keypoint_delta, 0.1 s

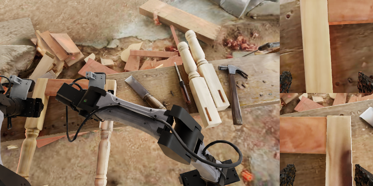R -155 685 311, -3 79 61, 100 5 -2, 72. L -411 686 266, -4 92 39, 99 8 -8, 80. Camera 799, 0 91 42, 100 0 0

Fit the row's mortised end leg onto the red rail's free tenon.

R514470490508509496518498494 L491475492499498509490496500
